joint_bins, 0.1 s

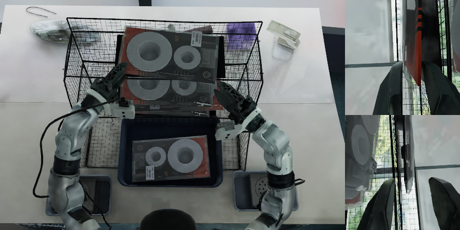R joints -61 -51 -2 9 -12 -21 46, 398 -116 369, 74 68 5, -2 -6 100, 39. L joints -86 55 -26 28 16 -18 -38, 451 115 377, 82 -57 -3, 1 6 -100, 20. Camera -1 4 1147, 39 -1 -92, -1 -100 1

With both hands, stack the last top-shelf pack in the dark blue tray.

126 129 130 131 127 127 127 122 128 128 128 127 128 129 127 0
